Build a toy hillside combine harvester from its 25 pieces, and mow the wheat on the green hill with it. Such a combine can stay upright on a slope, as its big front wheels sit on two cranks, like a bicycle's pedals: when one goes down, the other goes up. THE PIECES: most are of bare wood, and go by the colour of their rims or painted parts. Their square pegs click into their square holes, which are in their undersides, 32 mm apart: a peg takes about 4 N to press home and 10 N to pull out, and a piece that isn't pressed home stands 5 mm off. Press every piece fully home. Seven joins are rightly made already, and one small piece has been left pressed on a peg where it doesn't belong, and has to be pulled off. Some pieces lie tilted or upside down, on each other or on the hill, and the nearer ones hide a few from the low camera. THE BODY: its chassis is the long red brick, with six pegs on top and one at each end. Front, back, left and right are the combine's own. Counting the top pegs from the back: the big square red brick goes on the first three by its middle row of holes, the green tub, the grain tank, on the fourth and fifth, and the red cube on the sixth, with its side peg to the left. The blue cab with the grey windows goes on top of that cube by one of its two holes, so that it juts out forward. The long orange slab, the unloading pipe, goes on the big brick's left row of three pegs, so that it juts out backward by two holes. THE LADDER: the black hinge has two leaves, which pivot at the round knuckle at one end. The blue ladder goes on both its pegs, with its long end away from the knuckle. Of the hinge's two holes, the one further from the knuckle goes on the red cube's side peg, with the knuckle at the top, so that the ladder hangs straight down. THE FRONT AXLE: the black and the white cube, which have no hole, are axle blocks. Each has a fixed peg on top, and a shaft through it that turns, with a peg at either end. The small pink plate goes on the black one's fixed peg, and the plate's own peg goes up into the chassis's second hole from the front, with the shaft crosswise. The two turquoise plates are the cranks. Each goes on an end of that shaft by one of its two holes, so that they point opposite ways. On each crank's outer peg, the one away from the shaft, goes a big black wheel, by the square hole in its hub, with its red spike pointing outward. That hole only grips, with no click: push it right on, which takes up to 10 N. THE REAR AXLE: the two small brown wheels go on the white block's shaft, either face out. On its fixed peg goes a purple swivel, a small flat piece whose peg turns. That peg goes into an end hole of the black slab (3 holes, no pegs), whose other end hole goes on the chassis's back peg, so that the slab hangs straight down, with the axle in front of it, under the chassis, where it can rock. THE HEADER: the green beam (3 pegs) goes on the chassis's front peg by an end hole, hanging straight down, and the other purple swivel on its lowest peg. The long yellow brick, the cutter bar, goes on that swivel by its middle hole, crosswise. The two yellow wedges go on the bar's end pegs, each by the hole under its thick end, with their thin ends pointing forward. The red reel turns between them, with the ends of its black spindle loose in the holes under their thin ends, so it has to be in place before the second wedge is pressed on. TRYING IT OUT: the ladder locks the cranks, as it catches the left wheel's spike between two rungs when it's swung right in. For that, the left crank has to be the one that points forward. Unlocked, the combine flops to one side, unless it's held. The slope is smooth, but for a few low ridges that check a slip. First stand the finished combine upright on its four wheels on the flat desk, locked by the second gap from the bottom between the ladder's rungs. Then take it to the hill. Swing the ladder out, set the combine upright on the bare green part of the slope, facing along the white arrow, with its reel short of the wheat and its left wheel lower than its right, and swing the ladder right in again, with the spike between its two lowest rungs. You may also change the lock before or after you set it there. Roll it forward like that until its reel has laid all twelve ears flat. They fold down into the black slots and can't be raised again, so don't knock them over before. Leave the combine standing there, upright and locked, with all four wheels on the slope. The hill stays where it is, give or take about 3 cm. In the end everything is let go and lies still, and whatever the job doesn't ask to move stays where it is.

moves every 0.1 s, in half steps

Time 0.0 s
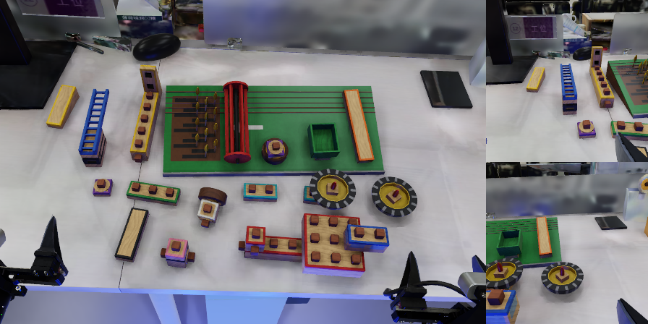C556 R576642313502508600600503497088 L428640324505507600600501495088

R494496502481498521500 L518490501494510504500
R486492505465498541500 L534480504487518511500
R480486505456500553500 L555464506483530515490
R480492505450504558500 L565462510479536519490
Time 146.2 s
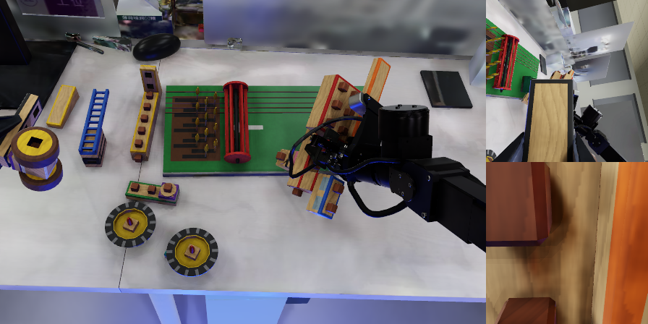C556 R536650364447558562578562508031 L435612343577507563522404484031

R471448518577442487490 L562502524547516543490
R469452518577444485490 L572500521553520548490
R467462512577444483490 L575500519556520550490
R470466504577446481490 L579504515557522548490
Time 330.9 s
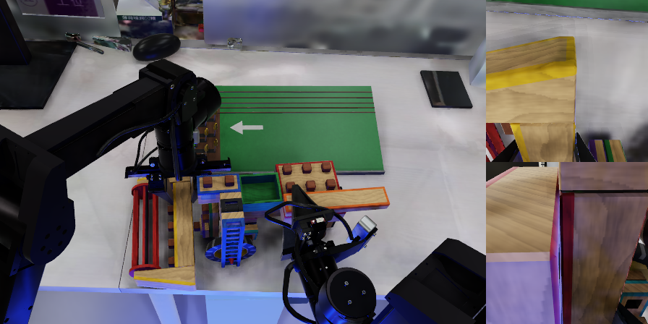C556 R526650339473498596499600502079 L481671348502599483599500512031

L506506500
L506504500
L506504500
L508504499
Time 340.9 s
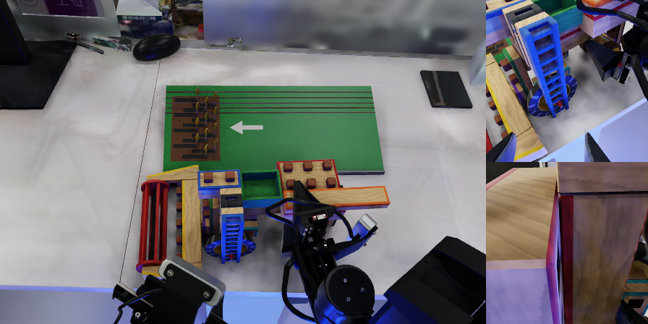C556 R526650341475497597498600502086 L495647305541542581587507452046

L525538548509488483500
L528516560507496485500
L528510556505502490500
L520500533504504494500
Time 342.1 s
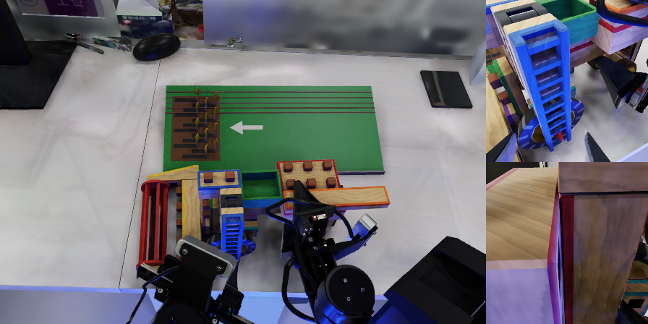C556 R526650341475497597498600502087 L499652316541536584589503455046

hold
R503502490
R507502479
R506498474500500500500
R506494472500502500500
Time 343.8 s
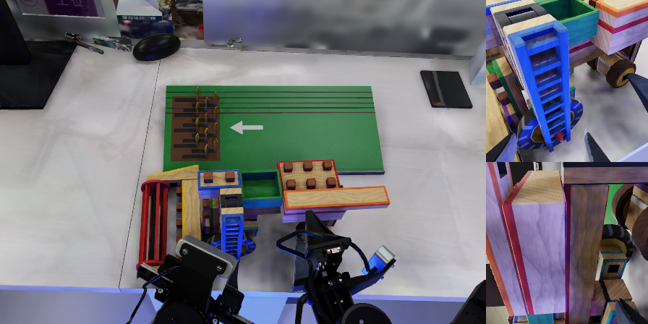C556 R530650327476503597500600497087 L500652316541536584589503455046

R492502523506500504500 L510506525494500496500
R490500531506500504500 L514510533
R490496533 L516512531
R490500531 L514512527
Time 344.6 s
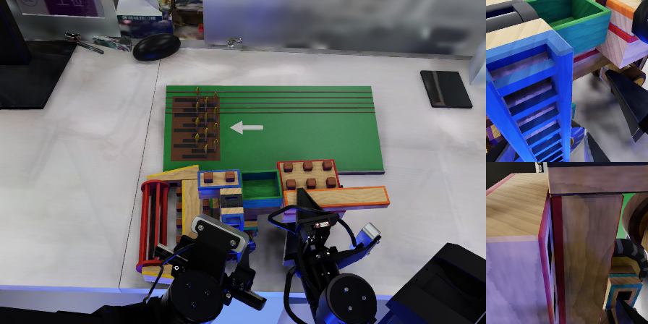C556 R527651338477499597498600500087 L504656325541538583589500455046

R493500517504498498500 L502498504
R495498514 L500498502502500500460
R495496510504498500500 L498498502502500500460
R496498504 L500498502502500500468
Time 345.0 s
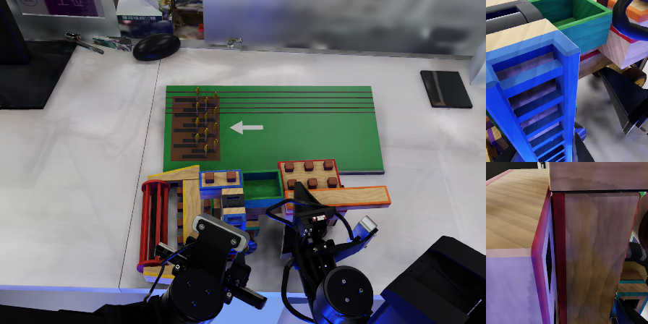C556 R526651341477498597498600501087 L504656325542537583589501455030

R498496500 L498498502500500500470
R498494500502500500460 L498498502500500500470
R498494500502500500460 L498498502500500500470
R498502500500500498460 L500498500
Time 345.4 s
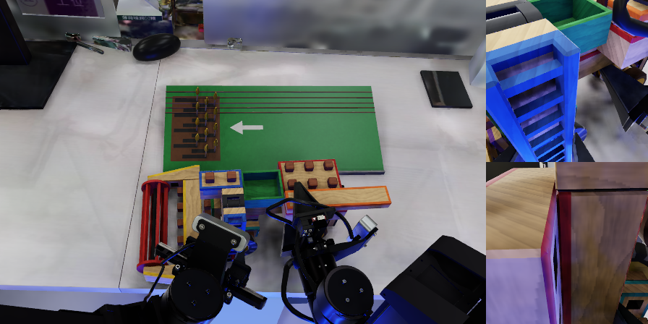C556 R526650341477497597498600502079 L504656325542537583589501455030

R498502500500498498460
R498500500500498498460
hold
hold
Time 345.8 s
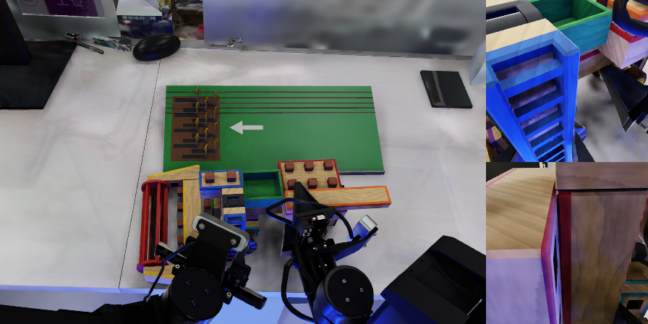C556 R526650341476497597498600502079 L504656325542537583589501455030

hold
hold
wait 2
L500500500498498500490
L500498498494498498490
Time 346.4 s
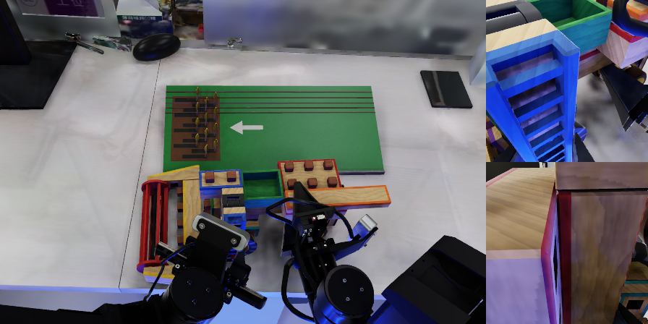C556 R526650341476497597498600502079 L504656325542538582589500455030

L499498492488498497490
L499496488482500497490
L499496488478500498490
L501496488478500498490
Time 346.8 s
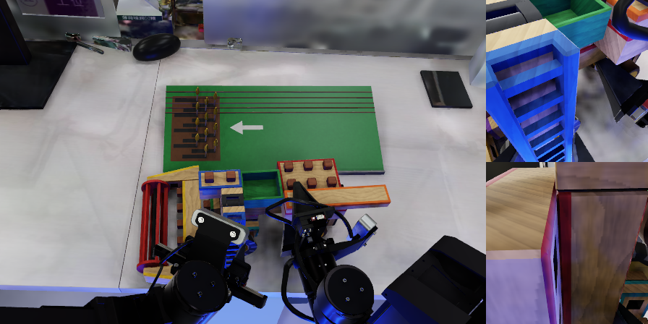C556 R526650341476497597498600502079 L504655323542547578589494455030

L501498490482498497490
L501498492488498499490
R500502502498502500490 L500498498490500499490
R500502504496502498490 L498500502492500499490
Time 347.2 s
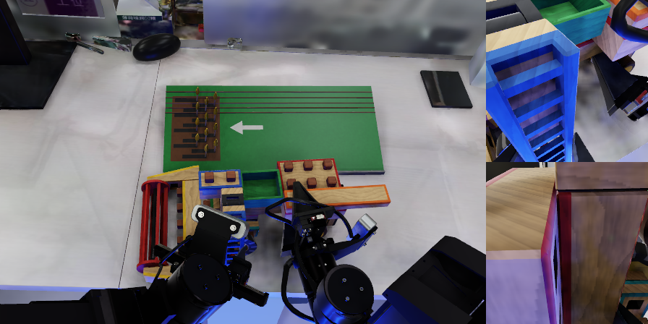C556 R526650341476498597499600502079 L504654322542552574589490456030

R499502510490500499490 L501496508488500499490
R499502516484500499490 L501492514484500499490
R497504520480500499490 L497490518480500497490
R496504524478500498490 L497490520478500498490
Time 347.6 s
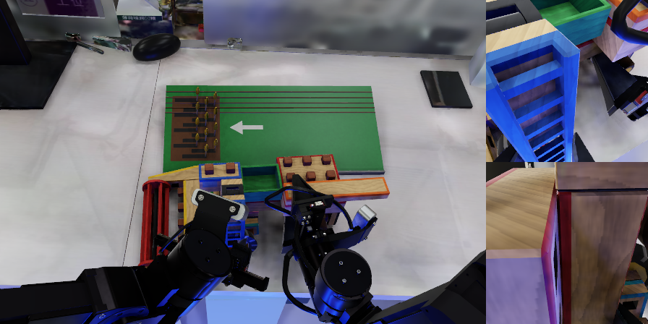C556 R526650344476508597500600492079 L504653324543560568589484457030

R496504524476500498490 L497490520478500498490
R498506524476500498490 L497492520478500498490
R497508520478500500490 L499492520480500497490
R499506518482500499490 L499494518484500499490
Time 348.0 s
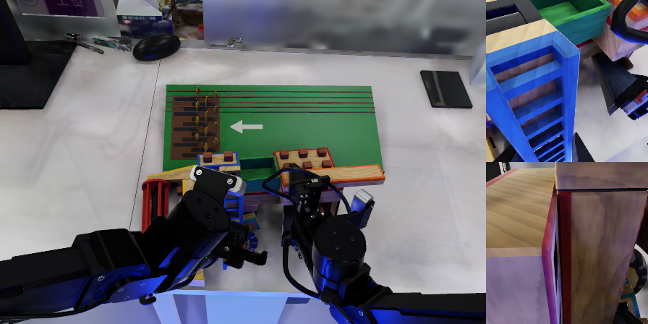C556 R525650348476522595502598478079 L503650328544568559589478460030

R499506512488502501490 L501498512488500499490
R499506508492502501490 L501500510492500499490
R500504506 L500500506
R500504504 L502500504
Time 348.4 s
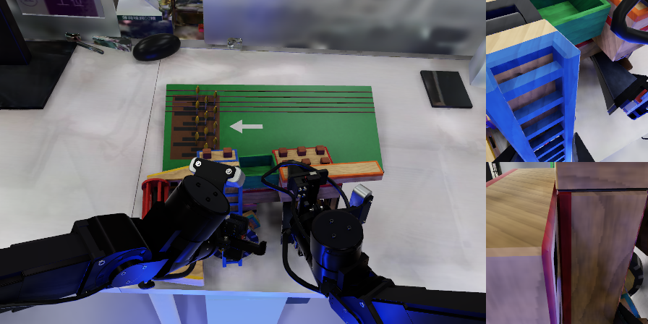C556 R525651349476525594502597474079 L503650329544570556589475461030

L502502504
L502502504
L502502504
L502502504
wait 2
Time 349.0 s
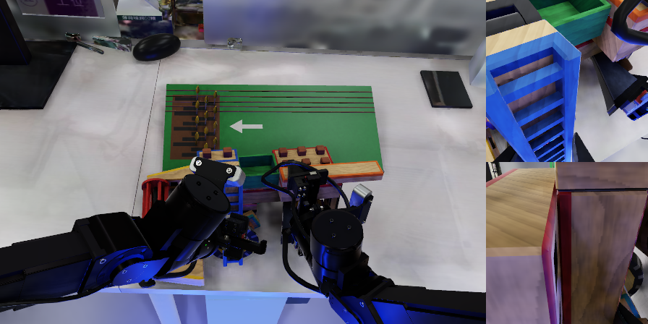C556 R525651349476525594502597474079 L503650329544570556589475461030

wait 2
L500502502502500500490
L500502502504500500490
L500504506510500501490
L499506508516500503490
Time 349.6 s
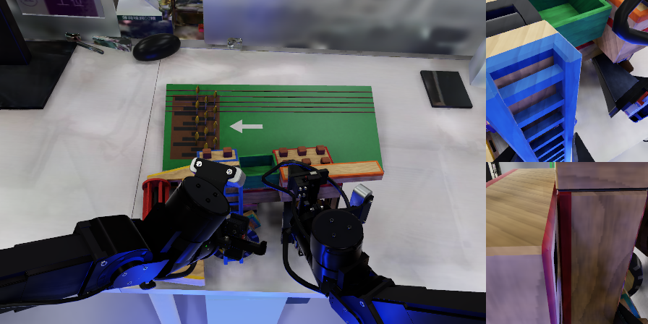C556 R525651349476525594502597474079 L503651330545568558588476460030

L499508510520500503490
L499508510522500502490
L499506510520498503490
L499506508518498503490
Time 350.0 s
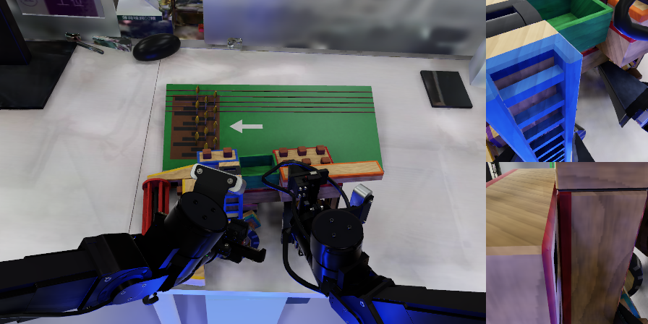C556 R525651349476526594502597474079 L503652332544561566589483457030

L498504506514500503490
L498502506510500501490
L498500504508500501490
L498500504506498504490
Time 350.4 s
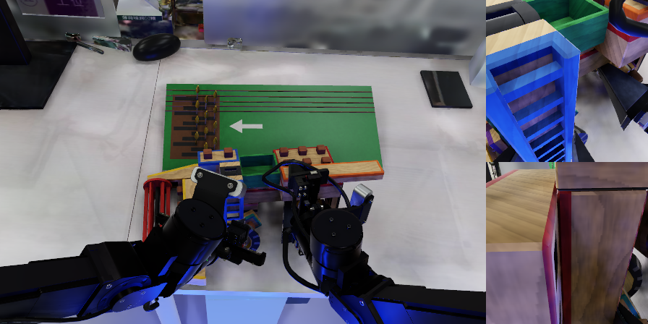C556 R526651349477526594502597474079 L504653332544558568588484456030

L496502502
L496500502
L494500502
L494502502
L496502502
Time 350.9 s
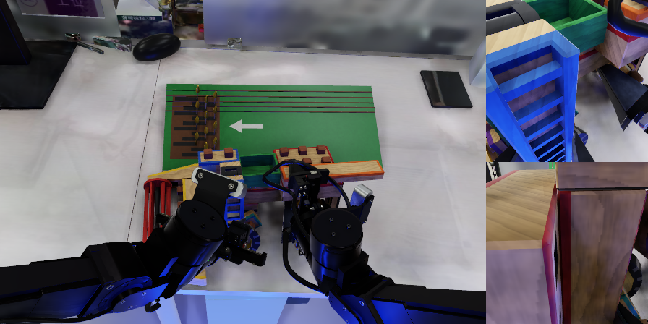C556 R526651349477526594502597474079 L504653332544558569589485456030

L496500502
L494500502502500502520
L494502502502500504520
L496500502502498502516
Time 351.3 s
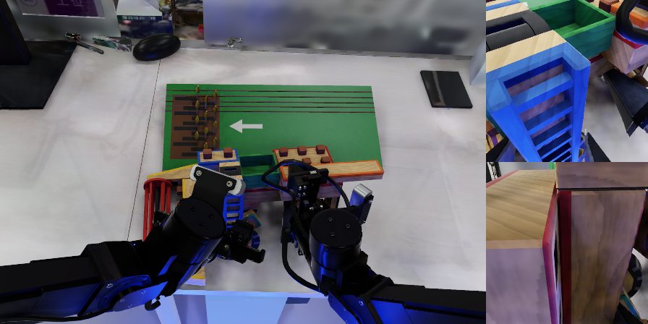C556 R525651349477526594502597474079 L503652333542557571589486457047

L502504494
L503504492
L502504494
L500504496
R502500500 L492490476496502498500
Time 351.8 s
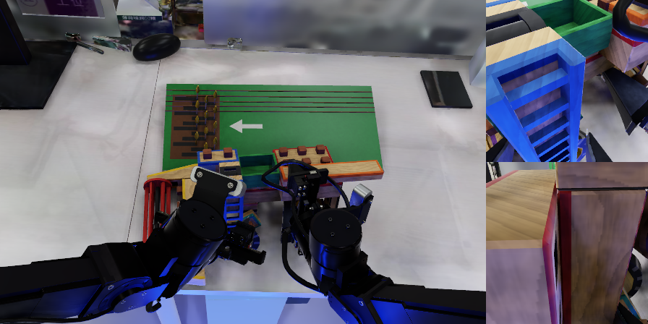C556 R525651349477526594502597474079 L503652332543557570589486457048

L483476459496502496500
L479464451
L471466456
R502474502502500502490 L467468456
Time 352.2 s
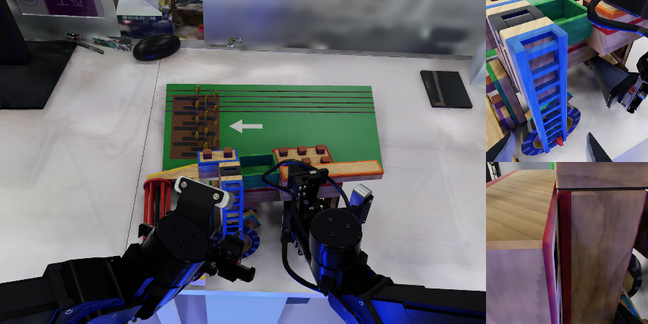C556 R525651349477526594502596474079 L499645323545557569588484456048

R502448502 L467468456
R502430500 L478482473
R498412504510502505490 L487496491
R497394510517502509490 L494502500
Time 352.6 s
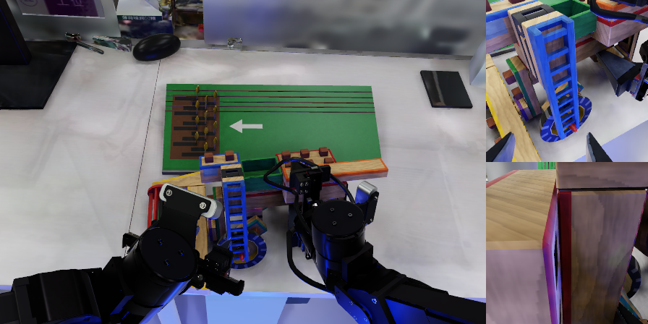C556 R527649347478536591508593465079 L496642319545557569588484456048

R493376515521502513490 L496500500
R493386517523502516490
R493400519527504520490
R493408521527504520490
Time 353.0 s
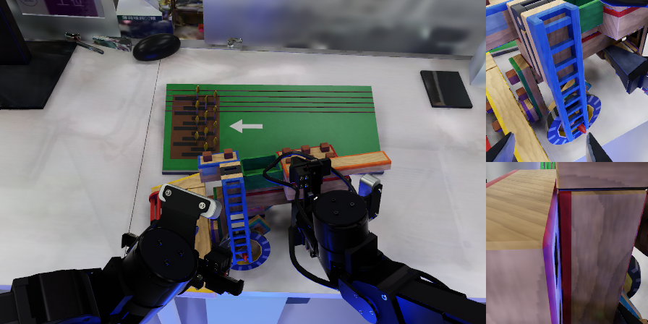C556 R527646346478539589512592462079 L496642319544557569589484456048

R491406521530504522490
R491406521530504522490
R491404521530504522490
R493412521527504520490
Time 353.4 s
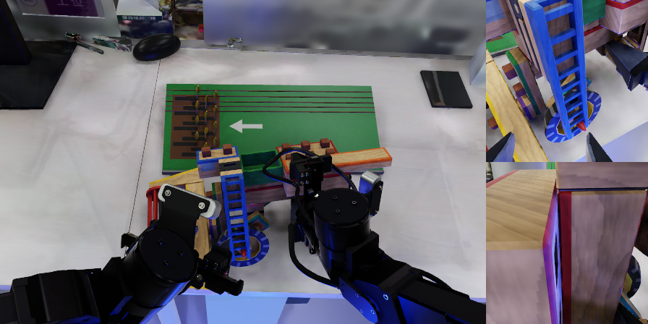C556 R526642347477536591510593466079 L496642319544557569589484457048

R495428518523504518490
R497450512517502515490
R498472506511502509490
R498484504506500506490
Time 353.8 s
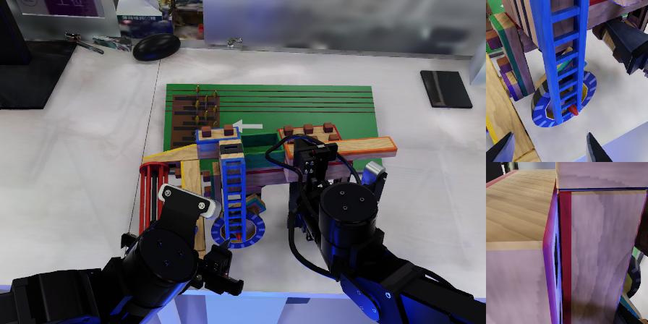C556 R526636349477527593504596473079 L496642319544557569589485457048

R500490502
R500492500
R498496500
hold
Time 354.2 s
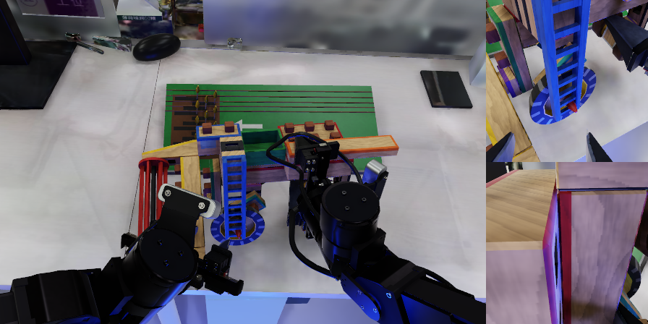C556 R526635349477526594503597474079 L496642319544557569589484457048

hold
hold
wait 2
R513500507502502500490
R525498514504502500490
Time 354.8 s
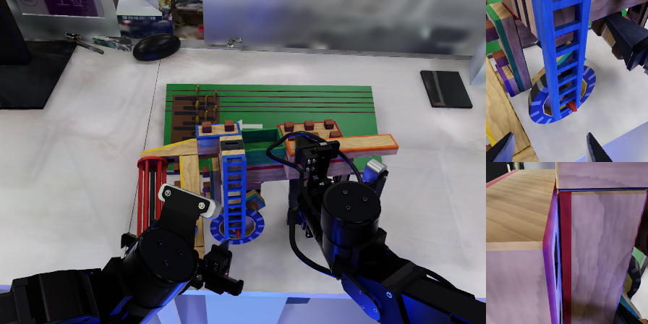C556 R526634350476525594502597475079 L496642319544557569589484457048

R554496528512502499490
R583496540516506497490
R606496557522508496490
R613494566526506496490
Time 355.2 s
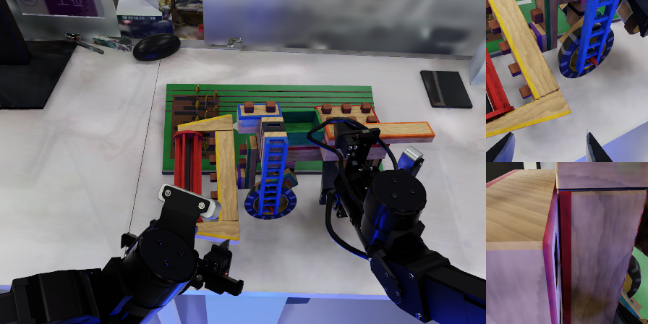C556 R543633359481514597499599485079 L496642319544557569589484457048

R603494573526502496490
R592492578524500498490
R560494582518498499490
R532492584516496499490
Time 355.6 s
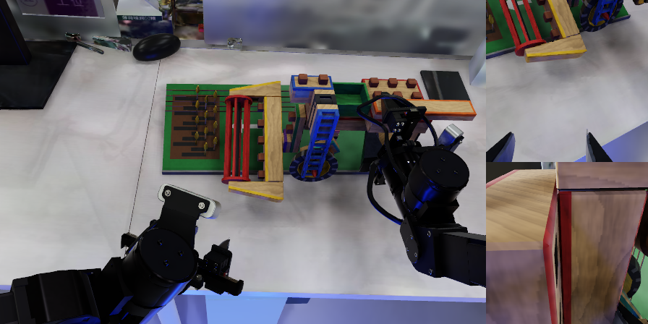C556 R562634376485502599498600497079 L496642319544557569589484457048

R505500580510494497490
R495512575504496498490
R492516563
R496518554
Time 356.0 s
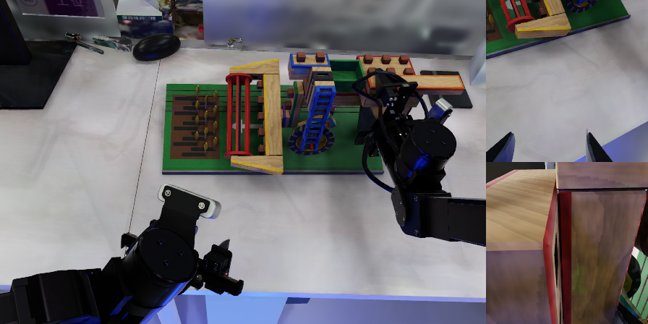C556 R561635390483498599498600501079 L496642319544557569589484457048

R498514536
R500512524
R501510512
R500506504
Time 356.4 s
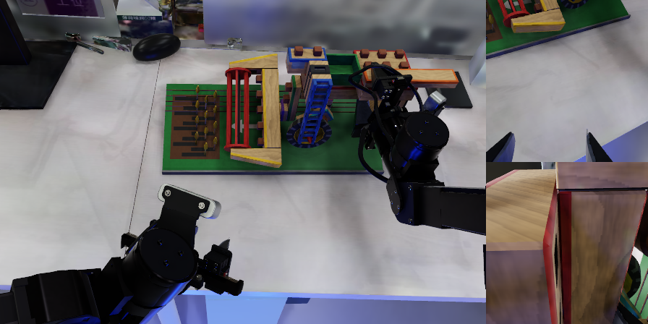C556 R561636394483499599498600501079 L496642319544557569589484457048

R500506502
R502506502
R500506502
R500506502
R502504500
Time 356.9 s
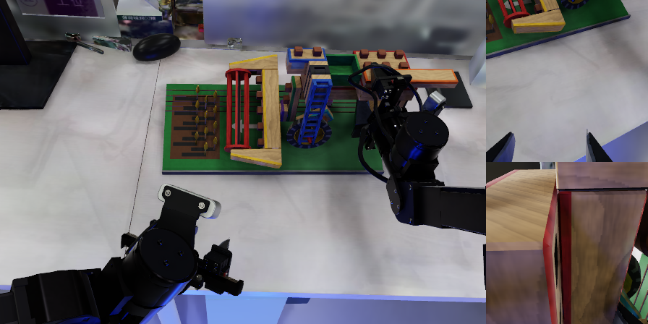C556 R561637394483499599498600500079 L496642319544557569589484457048

R500504500
hold
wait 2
R500508502
R500516502
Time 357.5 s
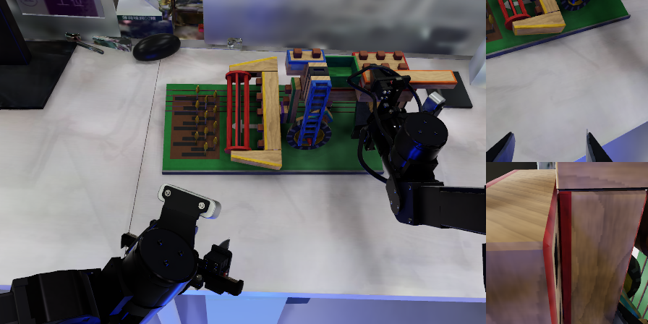C556 R561638394483500599499600499079 L496642319544557569589484457048

R500520502
R500516500
R502512498
R502512498
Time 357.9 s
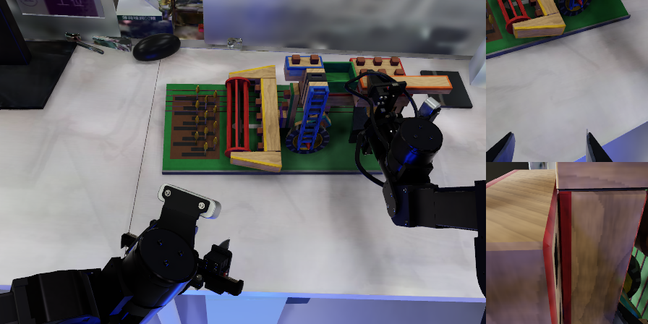C556 R561642395483500599499600500079 L496642319544557569589484457048

R502530496496500500490
R502550494488500499490
R501556492484500499490
R501566492480500497490
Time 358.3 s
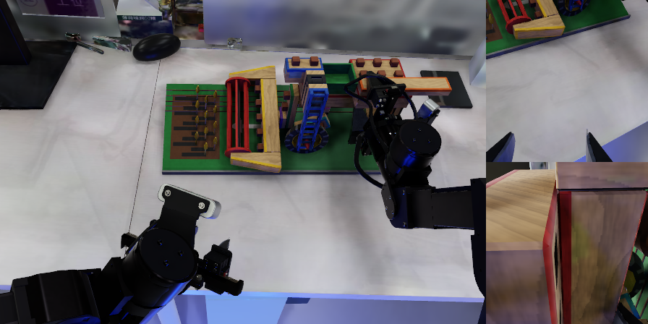C556 R561642395483499599499600501079 L496642319544557569589484457048

R501566492480500497490
R501564492480500497490
R501564492478500498490
R502564494478500498490
R502560494480500497490
R502554494482500499490
R502540494486500499490
R502528496490500501490
R502518496492500501490
R502510496496500500490
R502512496
R502512496
R502512496
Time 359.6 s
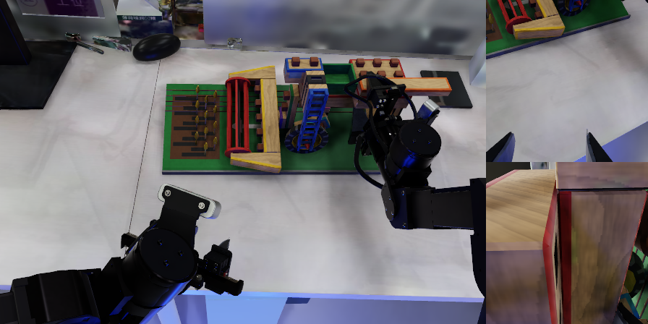C556 R561642394483499598499600501079 L496642319544557569589484457048

R502512498
R500512498
R500512498
R500510498
R500510500
